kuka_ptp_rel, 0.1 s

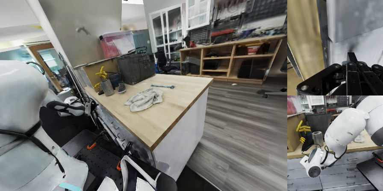R joints 85 83 -36 -72 -67 151 62, 605 -501 -80, 7 -90 -44, 19 44 -88, 0. Camera -361 -53 379, 52 -72 -47, -85 -47 -22

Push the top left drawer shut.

PTP_REL {A1 -0.27, A2 -0.02, A3 0.12, A4 0.10, A5 -0.49, A6 -0.12, A7 0.06}
